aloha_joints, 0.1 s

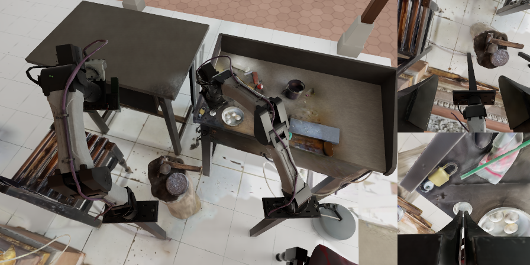R joints 33 137 123 -56 2 4, 432 -27 53, 30 16 -94, 49 -87 1, 2. L joints 10 85 109 -87 6 9, 273 347 302, 48 -2 -88, -1 -100 1, 87. Camera -190 30 929, 50 1 -87, -2 -100 -2
[0.177, 1.477, 1.911, -1.517, 0.102, 0.163, 1.00, 0.584, 2.394, 2.153, -0.980, 0.034, 0.069, 0.03]

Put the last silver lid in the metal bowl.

[0.177, 1.477, 1.911, -1.517, 0.102, 0.163, 1.00, 0.532, 2.254, 2.052, -1.042, 0.010, 0.022, 0.00]
